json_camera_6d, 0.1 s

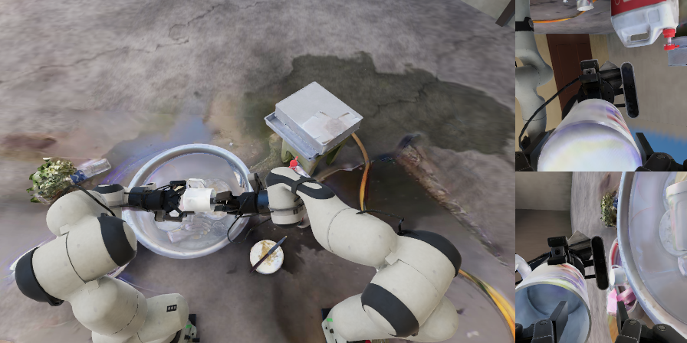R -159 119 1045, -96 9 28, 28 54 79, 51. L -214 103 1027, 99 0 -11, 5 -90 43, 83. Camera 1282, 0 -55 -84
{"right": {"position": [-0.159, 0.119, 1.045], "rotation": [0.080, -0.837, 0.542, 0.281, 0.540, 0.793], "gripper": 0.051}, "left": {"position": [-0.214, 0.103, 1.027], "rotation": [0.095, 0.433, 0.896, 0.046, -0.901, 0.431], "gripper": 0.083}}

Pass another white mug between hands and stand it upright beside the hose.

{"right": {"position": [-0.160, 0.120, 1.045], "rotation": [0.078, -0.836, 0.543, 0.271, 0.542, 0.795], "gripper": 0.051}, "left": {"position": [-0.214, 0.103, 1.027], "rotation": [0.097, 0.433, 0.896, 0.047, -0.901, 0.431], "gripper": 0.043}}
